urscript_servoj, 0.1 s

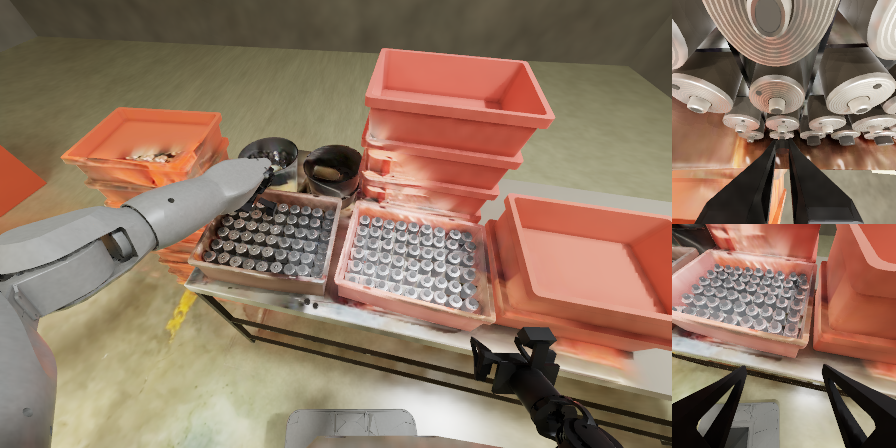R joints 57 -29 -5 146 -34 -29 -26, 282 -276 166, 80 -3 -60, -3 -100 1, 89. L joints 67 40 -89 -65 -41 25 82, 710 384 103, 10 57 -82, -98 17 -1, 15. Torso joints -275. Base. Camera 159 60 743, 60 0 -80, 0 -100 0
servoj([1.0035, -0.5015, -0.0862, 2.5403, -0.5900, -0.5147, -0.4489]) # right
rq_move(2) # right
servoj([1.1744, 0.6941, -1.5594, -1.1389, -0.7241, 0.4439, 1.4362]) # left
rq_move(212) # left
set_torso([-0.275])
set_base([0.000, 0.000, 0.0000])

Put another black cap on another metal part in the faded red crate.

servoj([1.1737, 0.6941, -1.5583, -1.1326, -0.7214, 0.4349, 1.4270]) # left
rq_move(230) # left
set_base([0.000, 0.000, 0.0007])
